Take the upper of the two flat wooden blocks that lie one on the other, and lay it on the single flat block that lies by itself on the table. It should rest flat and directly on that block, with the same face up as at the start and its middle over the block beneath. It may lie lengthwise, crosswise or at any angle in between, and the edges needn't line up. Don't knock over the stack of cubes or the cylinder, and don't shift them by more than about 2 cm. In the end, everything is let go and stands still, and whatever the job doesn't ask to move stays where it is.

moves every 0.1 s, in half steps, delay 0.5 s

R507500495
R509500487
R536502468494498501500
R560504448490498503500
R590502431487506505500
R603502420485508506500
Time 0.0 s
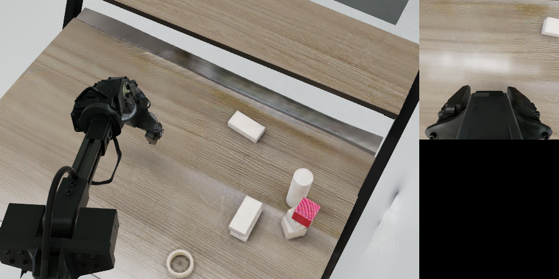C562 R470691356510597522410499543056

R608504415485508506500
R608506413485508506500
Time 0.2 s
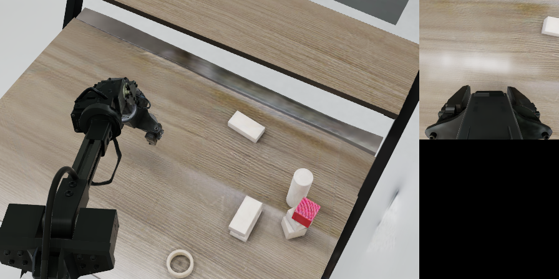C562 R471692354509597521409500540056

R601512416485508506500
R597516420487510507500
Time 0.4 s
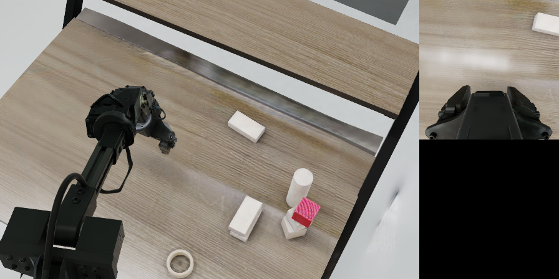C562 R483692347508598516409500541056

R573524433487508507500
R554528447489506507500
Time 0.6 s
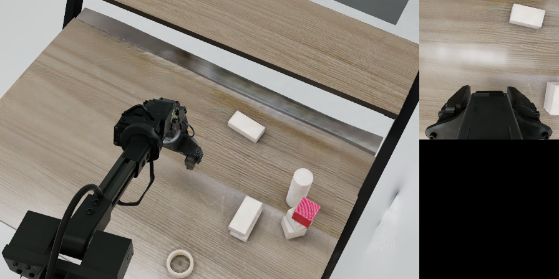C562 R491693342506599513409500542056

R525522470491502505500
R507516487
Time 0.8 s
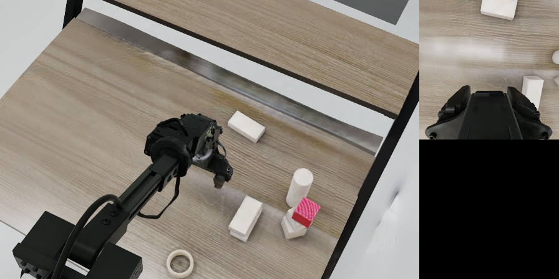C562 R501693334505600508410501544056

R499508494
R496502496
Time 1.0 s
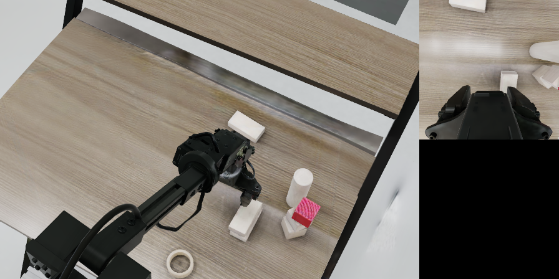C562 R510695327504600505412501547056

R496500496
R498502498
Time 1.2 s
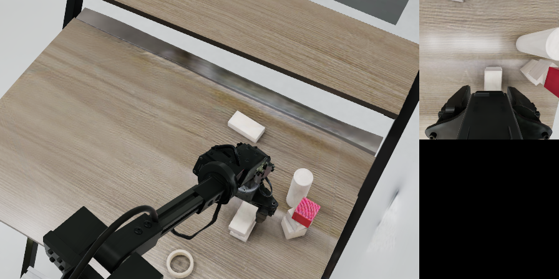C562 R513698324502600502413501549056

R496510496
R495518493
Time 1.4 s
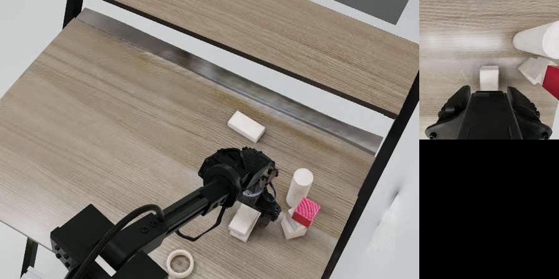C562 R513698324501600501413501549056

R498514496
R495516493
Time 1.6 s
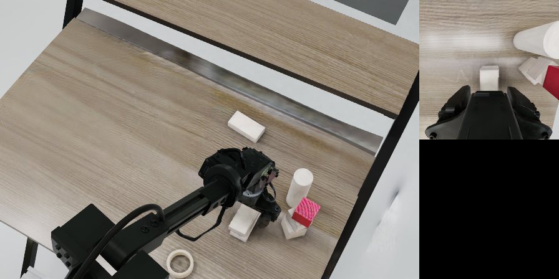C562 R513699324502600501413501549056

R497518494
R497518494
R495516493
R497514494
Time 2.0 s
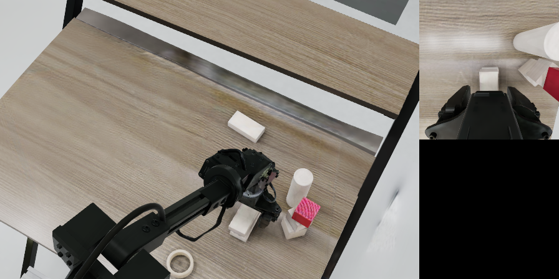C562 R513700324502600501413501549056

R496514496
R496512496
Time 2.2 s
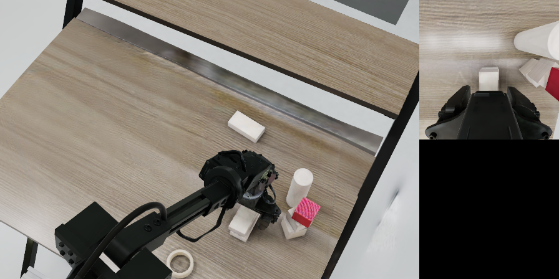C562 R513701324502600501413501549056

R496506496
R496504498
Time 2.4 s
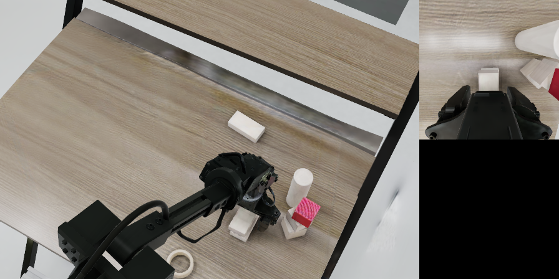C562 R513702323502600501413501549056

R496504498
R496504496
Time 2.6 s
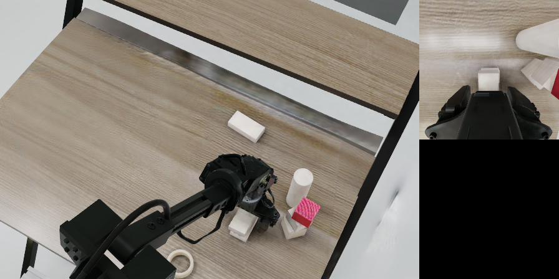C562 R513703323502600501413501549056

R496502496
R498502498
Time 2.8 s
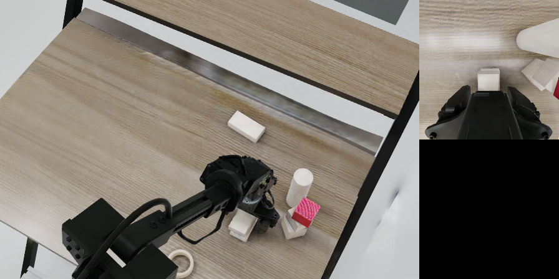C562 R513704323502600501413501549056

hold
hold
R500500498500500502460
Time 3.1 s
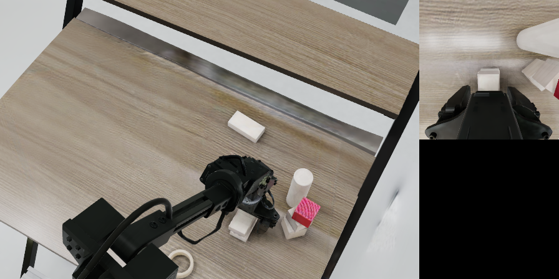C562 R513704323501600501412501548056

R500500500500502502460
R498500500500502500460
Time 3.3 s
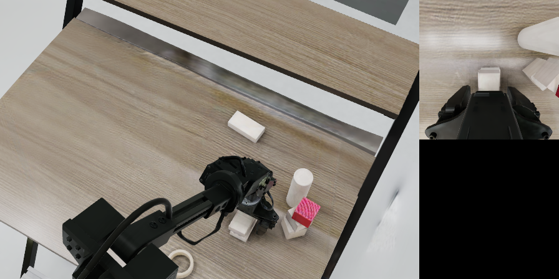C562 R512704323501600501412501548056

R498500500500502500472
R500500500500500500472
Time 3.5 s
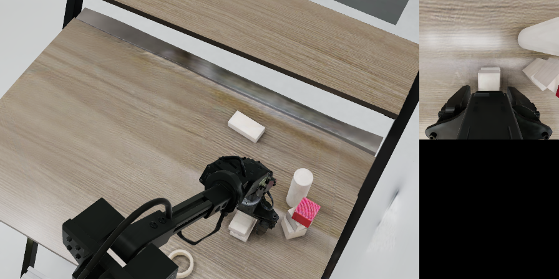C562 R512704323501600501412501548056

R498500500500500500472
R500494500
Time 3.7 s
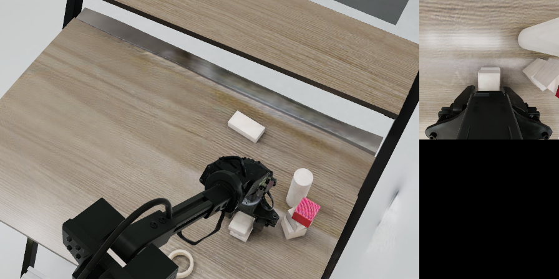C562 R513704323501600501412501547028

R498486502
R492464521
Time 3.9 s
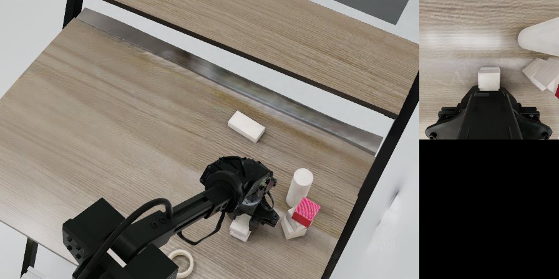C562 R513704323501600501412501547028

R486446539
R490452579
R492464614504496496490
R490484628502494498490
R493500624500494500490
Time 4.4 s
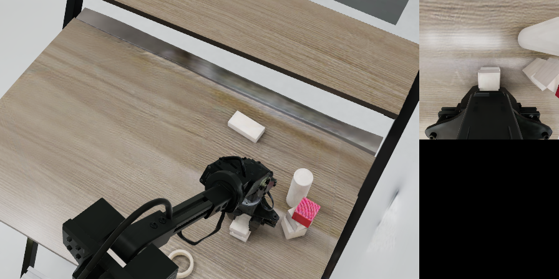C562 R511704321498600497412500548028

R502508617
R506514613
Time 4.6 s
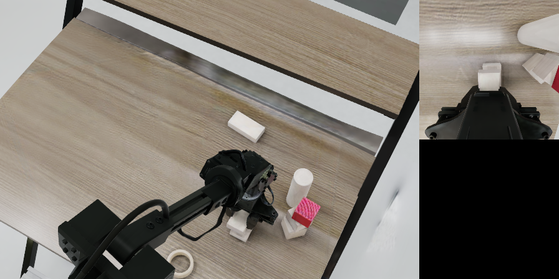C562 R512698327500600499414500551028

R507524587
R505528565
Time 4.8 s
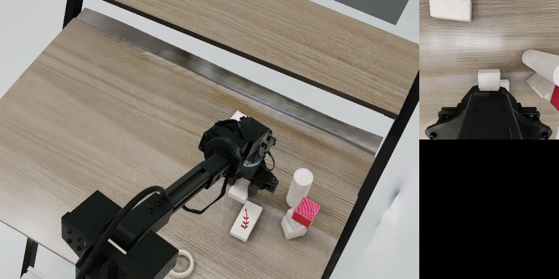C562 R512695339500600500414500550028

R500522534
R498512516
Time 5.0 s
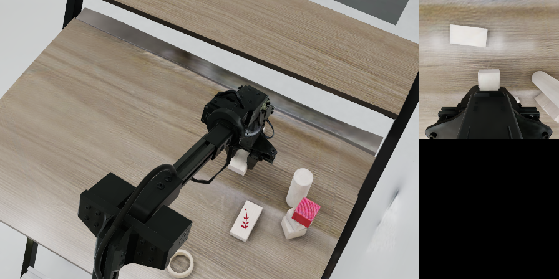C562 R513696354500600500413500549028

R497502508
R495496510
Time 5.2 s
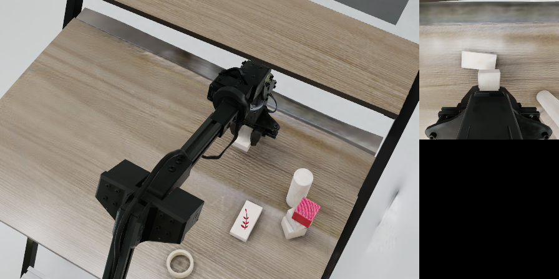C562 R514697360500600500413500549028

R497494508
R495494508
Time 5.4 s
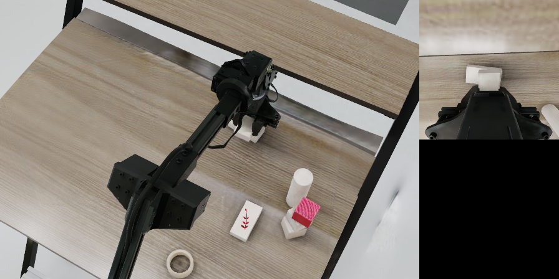C562 R515701364500600499413500549028

R495494508
R495494506
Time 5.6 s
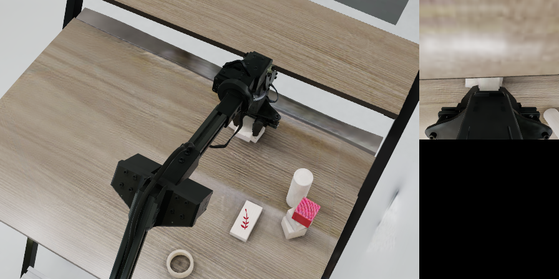C562 R515701364500600499413500549028

R496496504
R498498504
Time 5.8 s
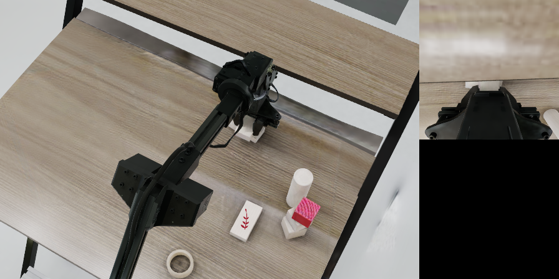C562 R515701364500600499413500549028

R500498504
R500498500
hold
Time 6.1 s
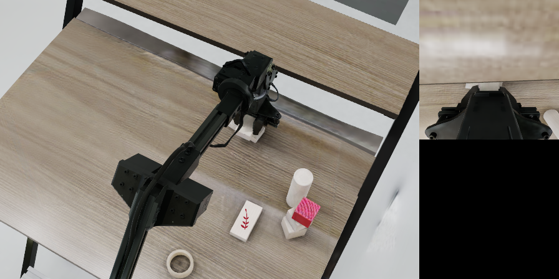C562 R515701364500600499413500549028

hold
hold
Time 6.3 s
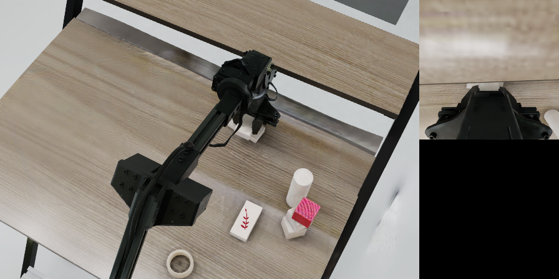C562 R515701365500600500413500549028

hold
hold
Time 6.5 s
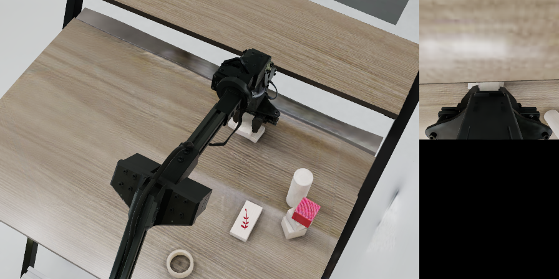C562 R515701365500600500413500548028

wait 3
R498506504
R496514504
R498512502
R496512504
R495514506
R497514506
R500514504
